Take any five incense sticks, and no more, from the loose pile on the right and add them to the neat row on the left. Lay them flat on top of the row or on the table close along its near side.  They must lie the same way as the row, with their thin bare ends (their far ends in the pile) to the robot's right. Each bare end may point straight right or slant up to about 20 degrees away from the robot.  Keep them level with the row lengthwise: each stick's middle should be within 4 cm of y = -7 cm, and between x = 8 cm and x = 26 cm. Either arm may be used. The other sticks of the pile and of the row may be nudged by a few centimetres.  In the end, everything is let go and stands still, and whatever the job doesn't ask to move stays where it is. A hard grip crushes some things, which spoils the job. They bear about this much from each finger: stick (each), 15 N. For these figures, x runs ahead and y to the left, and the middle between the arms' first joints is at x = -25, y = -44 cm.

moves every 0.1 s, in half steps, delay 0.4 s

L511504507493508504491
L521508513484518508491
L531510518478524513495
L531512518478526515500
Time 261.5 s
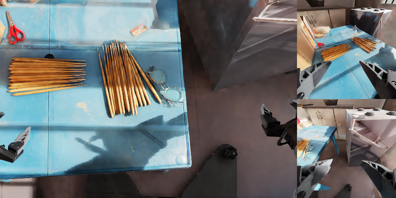C575 R589736312485559579599503516079e570721192 L413734301539559571588500452079e426706189

L538514522477528517500e410452550
L541516525475530519500e404442565
L552522525471532520500
L554524530471532518500
L563526536470530513500
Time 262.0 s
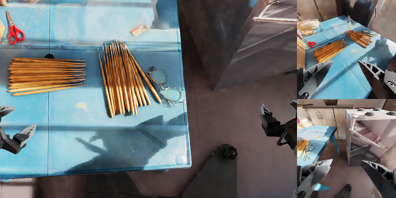C575 R589736312485559579599503516079e570721192 L420736306543574552577500436071e411700199

L569528537469524509500
L571534540471510499500
L572536540471500491500e493476620
L576538541471488483500e518526595
L580536544472478479500e530540581
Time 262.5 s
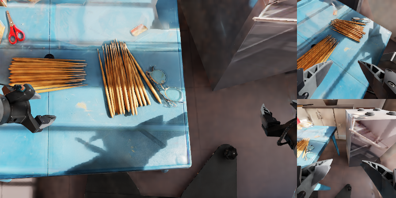C575 R589736312485559579599503516079e570721192 L433741313542588521560491420071e393688221

L583532541478474482500
L569530537480474491500
L557530528480476505500
L552528525482480516500
L544522521488480526500
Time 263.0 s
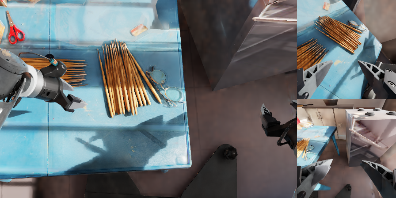C575 R589736312485559579599503516079e570721192 L454750323553584504563463431071e393686247

L540520520492480533500
L540516514494474532500
L540516512498468533500e534496554
L537516507501460531500e533496549
L534516504503458530500
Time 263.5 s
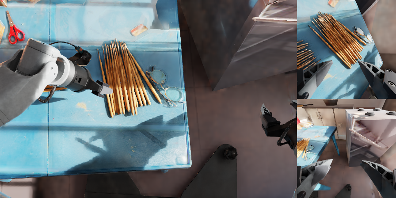C575 R589736312485559579599503516079e570721192 L468756330546589503579461454071e396677265

L529514501505464522500
L525512500506466518500
L520512501504468517500
L521514497503472515500
L516512500501476513500
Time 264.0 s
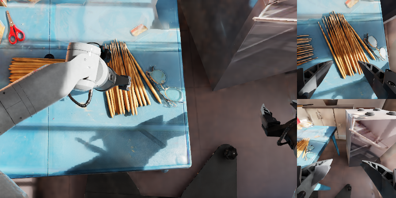C575 R589736312485559579599503516079e570721192 L476760334518597514598484485071e405678277

L513512499502478511500
L506506499501486506500
L503504497
hold
hold
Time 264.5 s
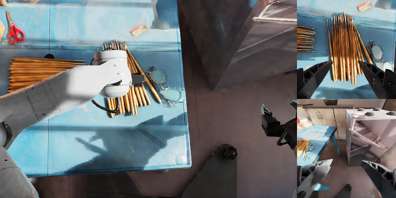C575 R589736312485559579599503516079e570721192 L481763335500598521599498512071e413682284

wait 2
L500504500
L500508500
L500510498
L502508500
L502508500e502484509
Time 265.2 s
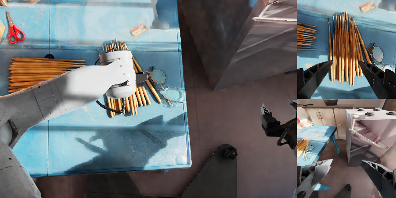C575 R589736312485559579599503516079e570721192 L482763335497598521599500516071e416683285

L500506500e502480511
L497502503
L501504502
L503506503
L502508500
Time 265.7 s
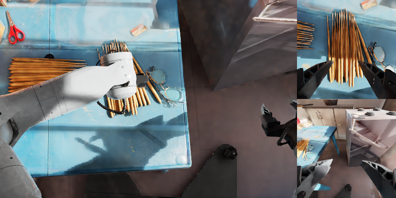C575 R589736312485559579599503516079e570721192 L482766335497598520599500516071e416682286

L500508500
L502506500e504488507
L501506502e504486509
L499504504
L501506502
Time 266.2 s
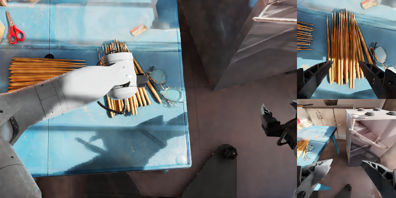C575 R589736312485559579599503516079e570721192 L482767335497598520599500516071e417681287

L504506501
L502508500
L500506500
L500506500
L502508500e504492507
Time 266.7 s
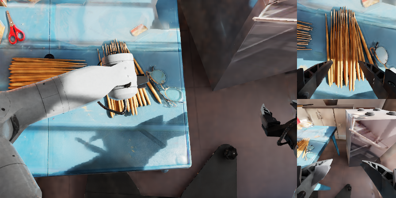C575 R589736312485559579599503516079e570721192 L482768335497598520599500516071e417680288

L500508500e504490507
L500506502
L500506502
L501506502
L500506502
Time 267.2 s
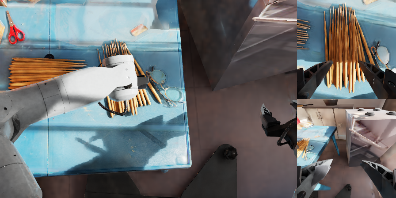C575 R589736312485559579599503516079e570721192 L482770335497598520599500516071e418680288

L500504500
L500504500
L500506500
L500508500
L500500500
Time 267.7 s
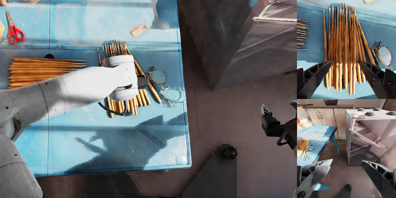C575 R589736312485559579599503516079e570721192 L482771335497598520599500516071e418680289

L500500500
hold
hold
L500500500500500500495
L500500500500500500495
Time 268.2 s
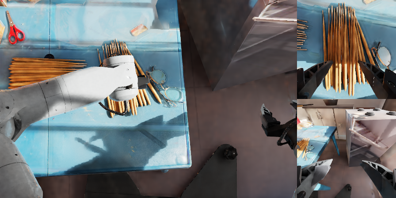C575 R589736312485559579599503516079e570721192 L483771336497598521599500516070e419680289

L498500500500500500492
L498500500500500500492
L498502500500500500492
L498502500500500500492
L500500500500500500492
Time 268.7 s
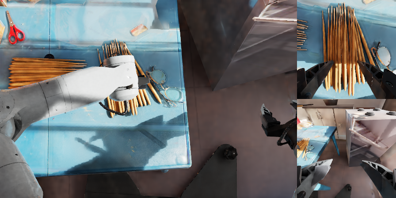C575 R589736312485559579599503516079e570721192 L483771336497598521599500516064e419680289

L500500500500500500492
L500500500500500500492
L502500500500500500492
L502500500500500500492
L502500500500500500492
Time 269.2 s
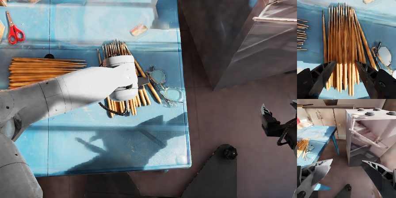C575 R589736312485559579599503516079e570721192 L483772335497598520599500516049e419680289

L500500500500500500492
L500500500500500500493
L500500500500500500495
L500500500500500500495
L500494500500500500506
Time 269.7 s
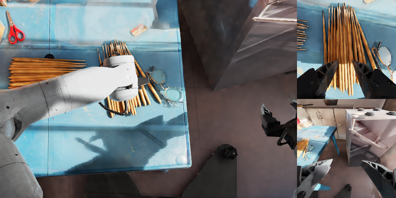C575 R589736312485559579599503516079e570721192 L483772335497598520599500516038e419680289

L500488500
L500472500
L501460504
L503472505
L501488504
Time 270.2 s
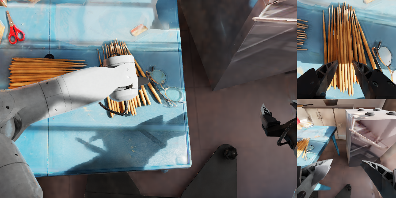C575 R589736312485559579599503516079e570721192 L483771335497598520599500516038e419680289

L500496502
L500496502
hold
hold
hold
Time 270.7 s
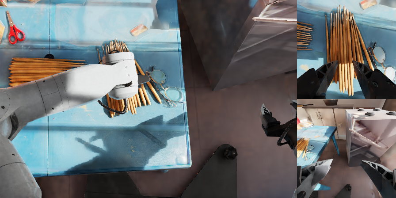C575 R589736312485559579599503516079e570721192 L483766335497598520599500516038e417678289

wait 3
L489498503500508500500
L476496504500518500500
L467496508502522500500
L466498506502522500500
L463496507504526499500
L459496508506528499500
L451496509506532499500
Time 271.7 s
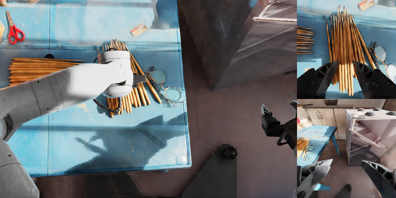C575 R589736312485559579599503516079e570721192 L480765336499598521600500507038e414676287

L449496508506536499500
L440496510506538499500
L438498510507542498500
L429498512507544498500
L425500511505544497500
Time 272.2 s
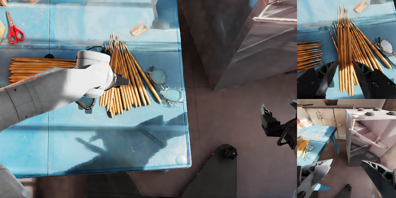C575 R589736312485559579599503516079e570721192 L468764339507596526597499476038e404671279

L423502512502546500500
L421506512500548502500
L422506514497546503500
L420508515496544507500
L426508517496544509500
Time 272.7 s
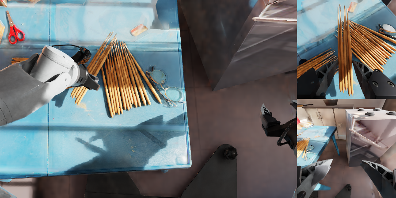C575 R589736312485559579599503516079e570721192 L454762342520594526580499440038e396667270

L429510513494542509500e513504522
L433510512496538509500e516508520
L441512512496536507500
L446512510496534507500
L448512510498530508500
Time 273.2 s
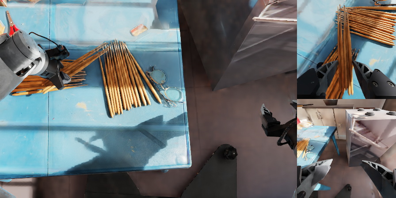C575 R589736312485559579599503516079e570721192 L436764346525596513546500411038e396663271

L455510508499526506500
L460510505499522504500
L463510501499520504500
L465512500497520503500
L480518499498512501500
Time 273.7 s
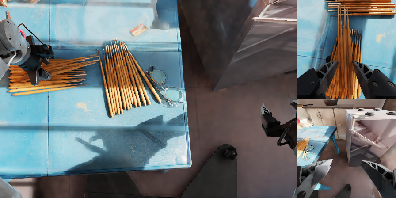C575 R589736312485559579599503516079e570721192 L423766349523597504516500401038e401664277

L488524497
L495520495
L497514495
L499508498
L499506498
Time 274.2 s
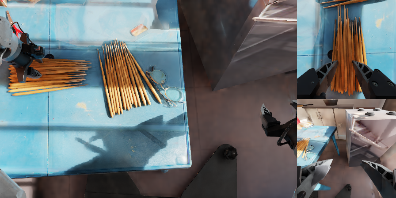C575 R589736312485559579599503516079e570721192 L416768350521598500501500400038e404666280

L499504498e497508495
L499504496e497508495
L499502496
L499502496
hold
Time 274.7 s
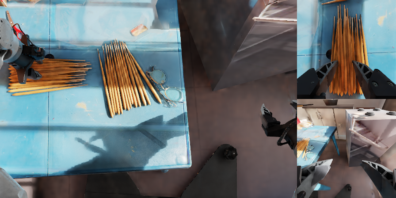C575 R589736312485559579599503516079e570721192 L416770350521598500501500400038e404667281

L500502500500500500514
L500500500500500500512
L498500500500500502507
hold
hold
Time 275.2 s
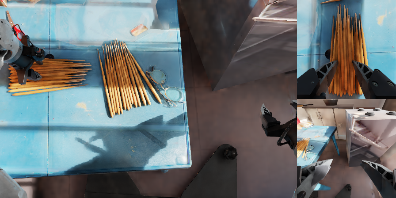C575 R589736312485559579599503516079e570721192 L416770350521598500501500400043e404668280

hold
L500492500
L500484500
L504462501
L506444501
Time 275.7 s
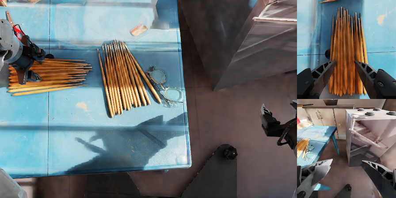C575 R589736312485559579599503516079e570721192 L415770350521598500501500400050e404667280

L513430499
L517426496
L517442496
L513460497
L505480497
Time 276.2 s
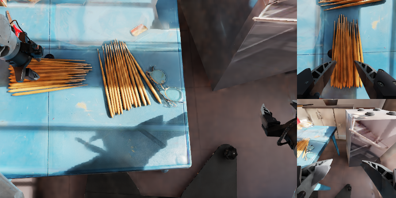C575 R589736312485559579599503516079e570721192 L416760349520598499501499400050e401664277

L502492500
hold
hold
hold
hold
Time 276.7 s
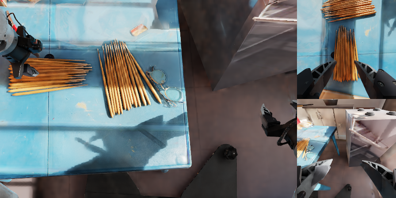C575 R589736312485559579599503516079e570721192 L419751348521598500501499400050e398660274

hold
hold
hold
hold
hold
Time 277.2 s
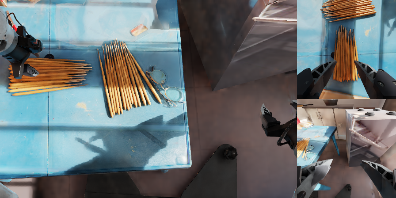C575 R589736312485559579599503516079e570721192 L419751348521598500501499400050e398660274

hold
hold
hold
hold
hold
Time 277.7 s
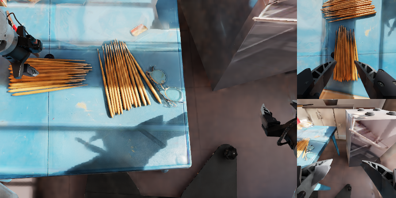C575 R589736312485559579599503516079e570721192 L419751348521598500501500400050e398660274

done
